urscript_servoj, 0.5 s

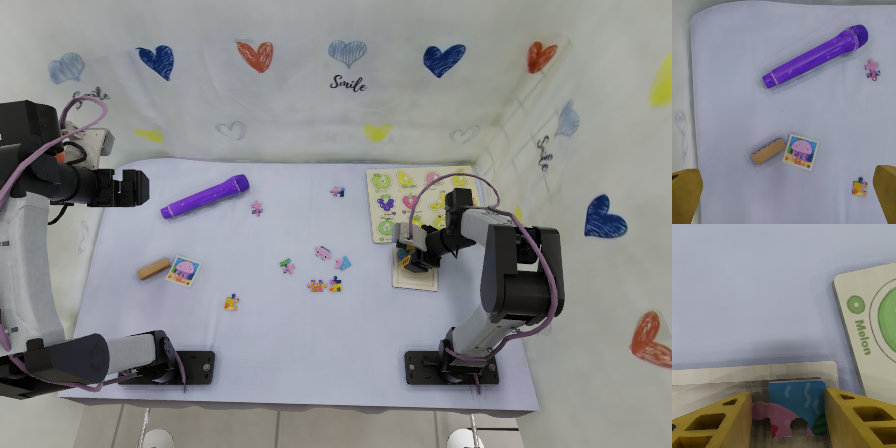R joints -4 97 46 -37 -37 -87, 264 -230 21, 6 59 -80, 99 -12 -1, 38. L joints 12 76 97 -84 6 10, 268 352 308, 47 0 -89, 1 -100 1, 94. Camera -114 -46 907, 46 -1 -89, 0 -100 1
servoj([-0.0689, 1.6945, 0.7978, -0.6464, -0.6430, -1.5109]) # right
rq_move(152) # right
servoj([0.2158, 1.3251, 1.6878, -1.4616, 0.1007, 0.1796]) # left
rq_move(0) # left

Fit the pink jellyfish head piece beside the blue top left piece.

servoj([-0.0684, 1.6759, 0.8104, -0.6733, -0.6425, -1.5101]) # right
rq_move(112) # right
